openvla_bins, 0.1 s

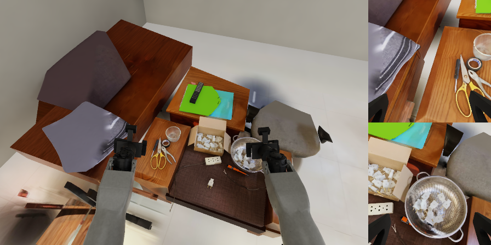R 346 101 851, 8 -24 97, 99 -10 -11, 89. L -238 90 843, -10 -24 96, 98 12 14, 89. Base. Camera 1080, 1 -60 -80

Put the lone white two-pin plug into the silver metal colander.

128 128 128 128 128 128 252 128 128 128 128 128 128 254 132 128 129
